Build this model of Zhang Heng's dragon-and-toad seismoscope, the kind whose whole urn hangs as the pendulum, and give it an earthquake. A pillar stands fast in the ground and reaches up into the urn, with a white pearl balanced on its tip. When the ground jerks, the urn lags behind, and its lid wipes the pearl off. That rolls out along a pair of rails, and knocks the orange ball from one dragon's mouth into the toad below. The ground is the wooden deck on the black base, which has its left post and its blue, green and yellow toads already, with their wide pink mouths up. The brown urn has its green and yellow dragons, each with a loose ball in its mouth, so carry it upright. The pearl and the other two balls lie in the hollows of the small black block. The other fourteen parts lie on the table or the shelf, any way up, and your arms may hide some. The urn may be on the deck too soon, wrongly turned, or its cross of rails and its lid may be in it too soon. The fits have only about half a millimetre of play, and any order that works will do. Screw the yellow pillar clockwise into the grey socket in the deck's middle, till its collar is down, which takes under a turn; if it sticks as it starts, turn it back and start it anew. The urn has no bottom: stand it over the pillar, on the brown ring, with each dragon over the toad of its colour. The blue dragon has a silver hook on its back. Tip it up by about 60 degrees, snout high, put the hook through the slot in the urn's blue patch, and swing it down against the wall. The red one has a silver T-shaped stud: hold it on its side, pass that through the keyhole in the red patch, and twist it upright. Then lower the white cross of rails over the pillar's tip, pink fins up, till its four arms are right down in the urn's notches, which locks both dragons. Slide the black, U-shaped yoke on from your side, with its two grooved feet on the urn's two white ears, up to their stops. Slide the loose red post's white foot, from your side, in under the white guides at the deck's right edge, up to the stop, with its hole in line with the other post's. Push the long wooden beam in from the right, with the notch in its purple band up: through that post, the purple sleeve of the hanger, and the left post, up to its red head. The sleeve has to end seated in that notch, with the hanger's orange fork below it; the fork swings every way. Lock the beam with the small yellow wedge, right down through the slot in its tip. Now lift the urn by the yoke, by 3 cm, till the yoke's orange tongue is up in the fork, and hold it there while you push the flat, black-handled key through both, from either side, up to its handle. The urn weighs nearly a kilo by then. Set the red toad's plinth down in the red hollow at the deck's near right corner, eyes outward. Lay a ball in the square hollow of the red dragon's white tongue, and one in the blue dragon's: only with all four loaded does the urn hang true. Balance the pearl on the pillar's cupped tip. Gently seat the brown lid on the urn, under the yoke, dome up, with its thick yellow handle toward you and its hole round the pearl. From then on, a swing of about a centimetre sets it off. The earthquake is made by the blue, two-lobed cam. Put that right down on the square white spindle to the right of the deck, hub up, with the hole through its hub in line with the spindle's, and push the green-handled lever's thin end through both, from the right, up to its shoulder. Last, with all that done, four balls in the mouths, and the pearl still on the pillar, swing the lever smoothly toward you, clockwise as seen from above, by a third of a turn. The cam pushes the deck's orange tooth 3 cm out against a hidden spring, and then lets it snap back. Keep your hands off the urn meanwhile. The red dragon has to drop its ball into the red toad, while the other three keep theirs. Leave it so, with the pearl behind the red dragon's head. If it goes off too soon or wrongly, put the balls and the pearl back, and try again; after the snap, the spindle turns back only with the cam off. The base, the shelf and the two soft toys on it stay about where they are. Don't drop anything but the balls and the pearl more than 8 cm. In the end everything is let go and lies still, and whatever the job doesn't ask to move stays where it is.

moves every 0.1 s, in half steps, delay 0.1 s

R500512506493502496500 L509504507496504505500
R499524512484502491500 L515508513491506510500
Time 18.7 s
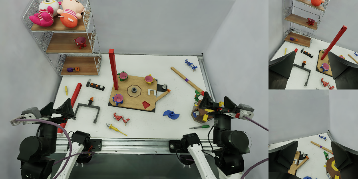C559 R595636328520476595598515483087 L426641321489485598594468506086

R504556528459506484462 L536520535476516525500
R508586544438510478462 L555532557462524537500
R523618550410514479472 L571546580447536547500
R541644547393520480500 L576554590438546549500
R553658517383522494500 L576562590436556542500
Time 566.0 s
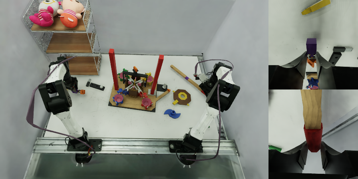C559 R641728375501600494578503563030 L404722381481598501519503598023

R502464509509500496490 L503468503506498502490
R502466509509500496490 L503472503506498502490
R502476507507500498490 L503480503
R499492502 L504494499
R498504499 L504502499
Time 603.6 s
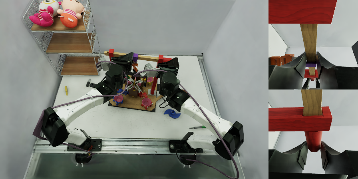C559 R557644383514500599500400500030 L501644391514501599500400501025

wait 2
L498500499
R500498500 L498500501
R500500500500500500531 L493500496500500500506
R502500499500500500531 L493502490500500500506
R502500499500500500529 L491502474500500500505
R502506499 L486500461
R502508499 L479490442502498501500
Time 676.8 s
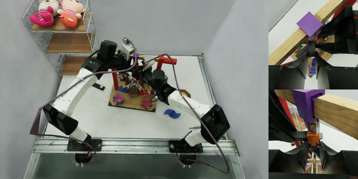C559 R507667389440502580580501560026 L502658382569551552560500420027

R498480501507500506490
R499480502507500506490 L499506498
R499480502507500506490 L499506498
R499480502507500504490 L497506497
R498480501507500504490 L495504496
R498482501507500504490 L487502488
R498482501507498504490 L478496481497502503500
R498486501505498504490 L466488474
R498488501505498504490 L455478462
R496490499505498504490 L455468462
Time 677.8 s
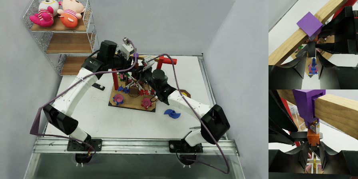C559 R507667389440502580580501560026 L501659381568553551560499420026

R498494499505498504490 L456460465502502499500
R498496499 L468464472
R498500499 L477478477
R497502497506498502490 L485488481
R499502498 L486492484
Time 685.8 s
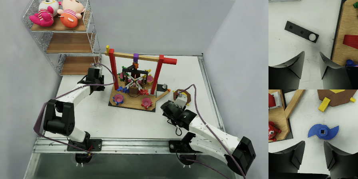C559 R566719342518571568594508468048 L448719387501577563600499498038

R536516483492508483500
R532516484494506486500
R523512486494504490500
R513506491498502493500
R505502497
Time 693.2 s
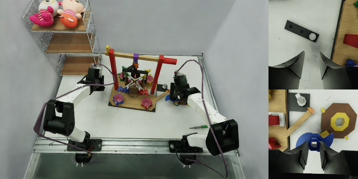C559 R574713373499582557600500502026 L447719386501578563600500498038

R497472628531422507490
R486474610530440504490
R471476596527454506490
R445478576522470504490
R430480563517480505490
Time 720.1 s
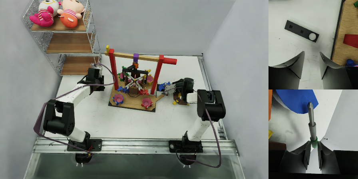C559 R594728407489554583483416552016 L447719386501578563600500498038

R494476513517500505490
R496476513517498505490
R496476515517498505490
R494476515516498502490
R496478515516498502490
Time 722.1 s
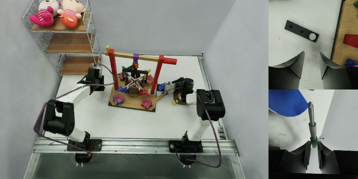C559 R593725408487547587484412545016 L447719386501578563600500498038

R491500493
R496500493
R500500492
R505500491
R507500491
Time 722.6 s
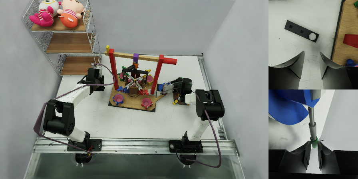C559 R590725408486548587484412545016 L447719386501578563600500498038

R508498492
R510496494
R510496494
R509496496
R507494498
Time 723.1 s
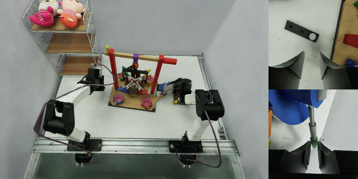C559 R591726407487548587484413546016 L447719386501578563600500498038

R504492501
R502492501
R502492501
R500494500
R500494500
R499494502
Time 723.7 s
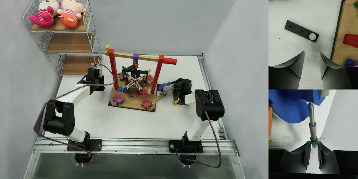C559 R591726407488548587484413546016 L447719386501578563600500498038

R500496500
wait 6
R500500500501498498490
R498500499
R496500499
R494498498
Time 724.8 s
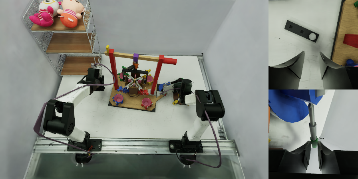C559 R591725407488548587484412546016 L447719386501578563600500498038

R492498498
R492496500
R490496499
R488498499
R488498499
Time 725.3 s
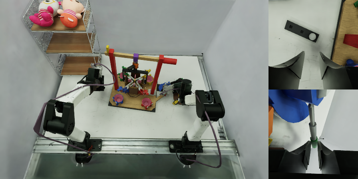C559 R590725407488547587483412545016 L447719386501578563600500498038

R490498499
R494498500
R496496501
R498498501
hold
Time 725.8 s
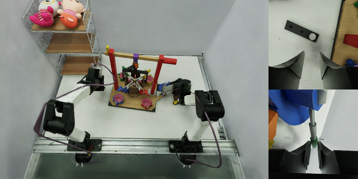C559 R589725406488547587483412545016 L447719386501578563600500498038

hold
hold
hold
hold
R498500499
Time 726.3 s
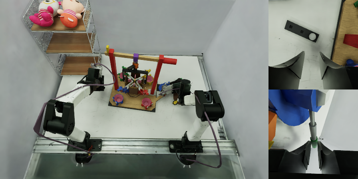C559 R589725406488547587483412545016 L447719386501578563600500498038

hold
R496500499
R495500496
R493500496
R491502495
R490502497498500499490
R488502497
R492502498
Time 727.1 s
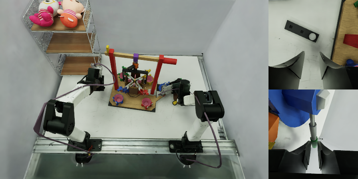C559 R588725406489547587482412545016 L447719386501578563600500498038

R495502496
hold
hold
hold
hold
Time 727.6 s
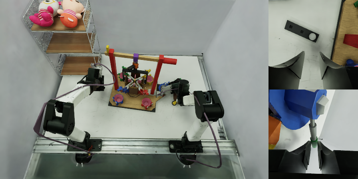C559 R587725406489547587482413545016 L447719386501578563600500498038

hold
hold
R501500498
R499500498
R497500497500502500490
R495500496
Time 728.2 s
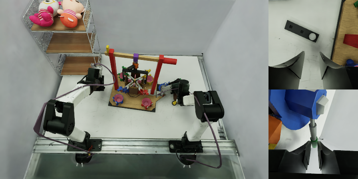C559 R587725406489548587482413546016 L447719386501578563600500498038

R491500495501502498490
R492500498
R495500496
R497500497
R495500496
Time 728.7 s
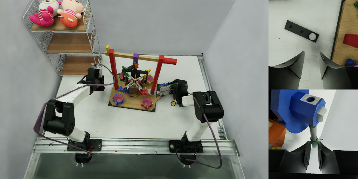C559 R585725405489548587482413546016 L447719386501578563600500498038

R495500496
R495500496
R497500497
R497500497
R496500499
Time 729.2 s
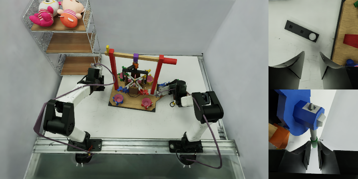C559 R583725404489548587482413546016 L447719386501578563600500498038

R496500499
hold
R498500499
hold
hold
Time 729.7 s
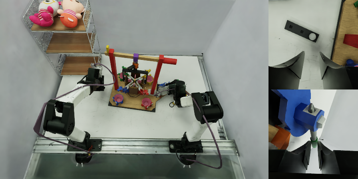C559 R582725404490548587482413546016 L447719386501578563600500498038

hold
hold
hold
R500500500
R500500500500500500516
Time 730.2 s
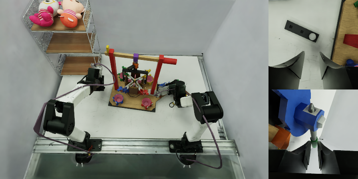C559 R582725403491548587482413546016 L447719386501578563600500498038

R498500501500500500516
R499500502498500499515
hold
R504502501
R504502501
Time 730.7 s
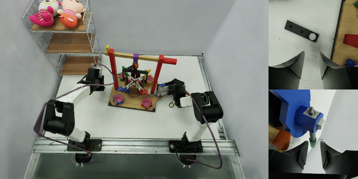C559 R582725403490548587482413546031 L447719386501578563600500498038

R504502501
R504502501
R504502501
R505500497
R505496495
R505492481498502501500
R508488465495502503500
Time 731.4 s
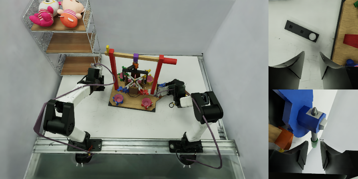C559 R582725403490549587482413547031 L447719386501578563600500498038

R519482454486510513500
R532486447476520525500
R550472456467540545500 L501502504
R567460467462556562500 L500502506502502501500
R565454462462576575500 L500510515
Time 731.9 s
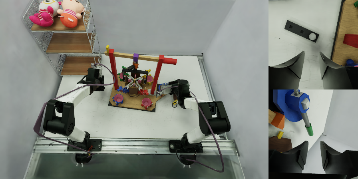C559 R588714398495553585502415553031 L447719386501578563600500498038

R554462442465588581500 L501516525
R528512402460598584500 L501530534
R514546375458606584500 L502540538
R506556360463616579500 L501536542
R500548359471622575500 L500528544
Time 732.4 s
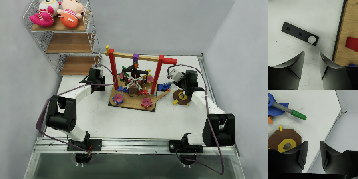C559 R594708386510566574566440545031 L448725389501579561600500498038

R494530376487628567500 L500520544506500500500
R495520391500632558500 L500514544509500498500
R493524415515634550500 L499510539507500498500
R489530435523634542500 L498506535506500500500
R492534456536628533500 L498502531
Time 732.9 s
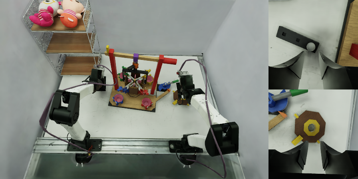C559 R590711369531574559595473485031 L448730392501579561600500498038

R495538467545622525500 L499500527
R495546480548606515500 L498498522
R498554485546592507500 L496496520
R497560489539570494500 L497496518
R496560493533552486500 L497496518
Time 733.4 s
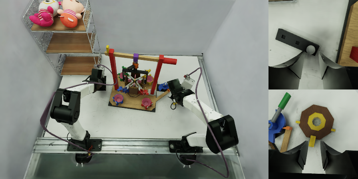C559 R583717367552566554573498432031 L448731394501578562600500498038

R502550492521534483500 L498498516
R506538493515522483500 L497498510
R516520494511516484500 L499500504
R519512493506510485500
R520510489502506486500
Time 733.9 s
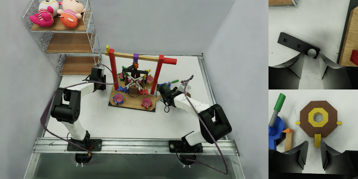C559 R580723367560560553563505423031 L448731396501577563600501498038

R520512487498504485500
R520514487496504484500
R520512487496504484500
R518512488496502486500
R513508489496500491500
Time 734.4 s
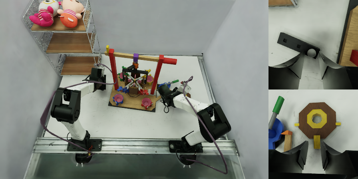C559 R582724366563557552562502422031 L448731396501577563600500498038

R508502494497500495500
hold
hold
hold
hold
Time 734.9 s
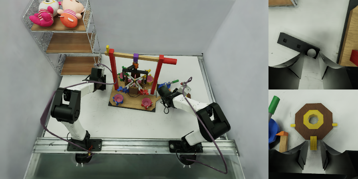C559 R583724365565556551562500421031 L448731396501577563600500498038

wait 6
L500500500500500500462
L500500500500500500462
L500500500500500500476
L500500500500500500480
L500500500500500500480
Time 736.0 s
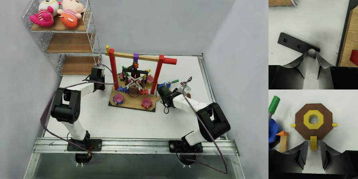C559 R583724366565556551562500422031 L448730396501577563600500498021

L500500500500500500480
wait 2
L501498498
L499498496
L500488492498500499490
L499478487
L498462470496500501490
L498446454
L498430441
L499422435
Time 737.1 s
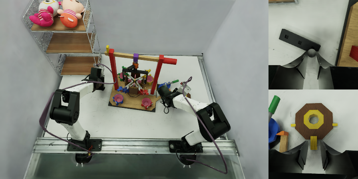C559 R583724366565556551562500422031 L447726392501578562600501498021

L500440442502498501490
L501466446
L502496457494498500490
L500514463489498501490
L499518468491498502490
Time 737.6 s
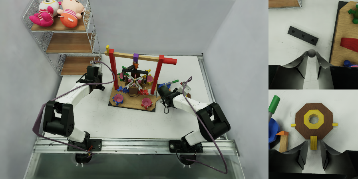C559 R583724366565557551562500422031 L448715388502575566600500497021

L500514471494498500490
L501512475494498500490
L501510475
L501504482
L501500488
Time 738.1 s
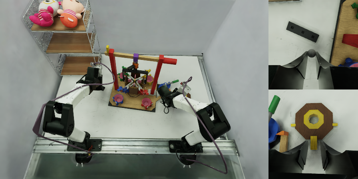C559 R583724366565557551562500422031 L448717385502578563600500497021

L500498494
hold
hold
hold
hold
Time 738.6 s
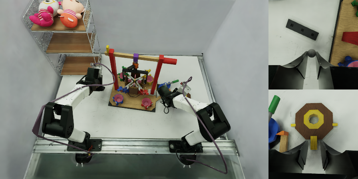C559 R583724366565557551562500422031 L448717385502578563600500498021

hold
L503494497502502501490
L504486493506502502490
L517454476514506502490
L527422464524510503490
L538384453539512501490
L544362448550512500490
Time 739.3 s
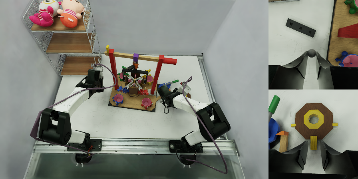C559 R583724366565557551562500422031 L452707379504571571600501493021

L552360456559506498490
L560366471563500499490
L577386486560494494490
L592394499559488490490
L600420505550486485490
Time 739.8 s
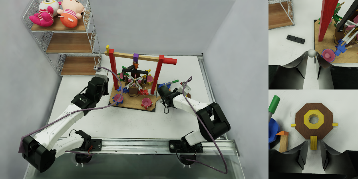C559 R583724366565557551562500422031 L468683370514541590599503483021

L604438508543486481490
L603470510532484484490
L604492507525484486490
L603504502520488487490
L601506497518492486490
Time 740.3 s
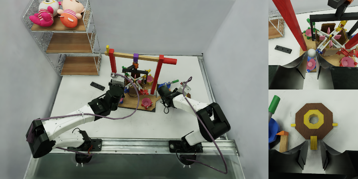C559 R583724366565557551562500422031 L491681367516525596598504483021

L582500511515494485490
L569498521512494487490
L549494541510494486490
L539488553510494486490
L533484559510494486490
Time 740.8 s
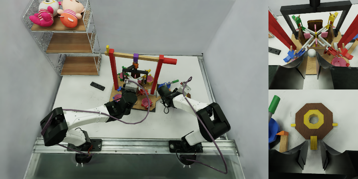C559 R583724366565557551562500422031 L503688367516522596598504483021

L529484560510496488490
L527484551507498490490
L524482540506500493490
L520476531506502493490
L518474526506502493490
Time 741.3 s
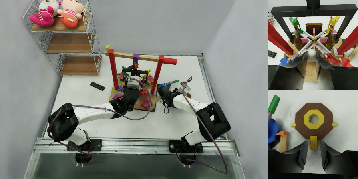C559 R583724366565557551562500422031 L505690373513521597599502486021

L516476523505502495490
L515478521505500495490
L515478521505500495490
L513480520505500497490
L512482518
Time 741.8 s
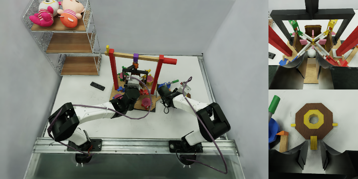C559 R583724366565557551562500422031 L506689375514519597599500486021

L506488510
L503494503
hold
hold
hold
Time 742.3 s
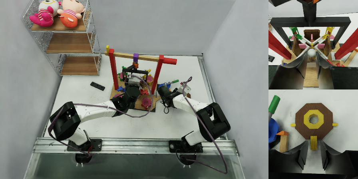C559 R583724366565557551562500422031 L507687376514518597599500486021

L501502502
L501502504
L503504511501502498490
L503506519
L504508528
L505510533
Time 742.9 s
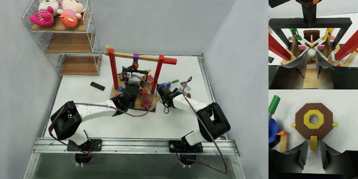C559 R583724366565557551562500422031 L507688379514518597599500485021

L507510533
L508506531502500499490
L508504525
L507502521
L505500518
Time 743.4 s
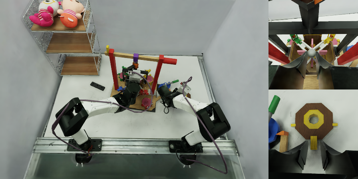C559 R583724366565557551562500422031 L508691384513518597599501486021

L503498518
L503498513
L504498509
L503498505
L503498503
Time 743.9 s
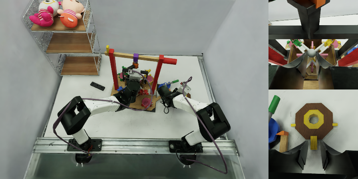C559 R583724366565557551562500422031 L508691387513517598599500486021

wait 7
L500502500
L502504501
L501506502
L501508502
L500508500
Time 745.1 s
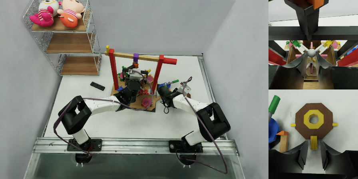C559 R583724366565557551562500422031 L508692387514517598599500486021

L500504500
L498504499
L499506498
L499506498
L499506498
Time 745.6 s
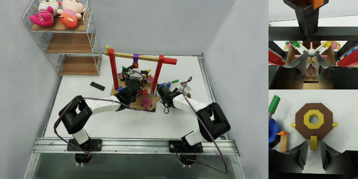C559 R583724366565557551562500422031 L509691388514516598599499486021

L499508498
L497508497
L497508497
L497508497
L497508497
L497508497
L497508497
L499506498
L499504498
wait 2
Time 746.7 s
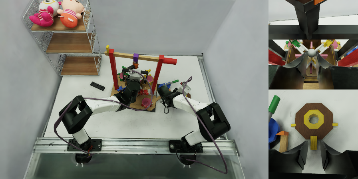C559 R583724366565557551562500422031 L508693387514517598599499486021

hold
hold
L500502500
L501502498
L501504498
hold
hold
hold
hold
hold
L502502501498500501508
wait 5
L500502500498500501514
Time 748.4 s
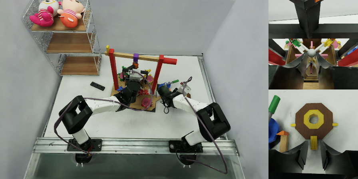C559 R583724366565557551562500422031 L508693387514517598599499486021

hold
L502500501500500500496
L504492501501500496489
L504492501503500497492
L503492503
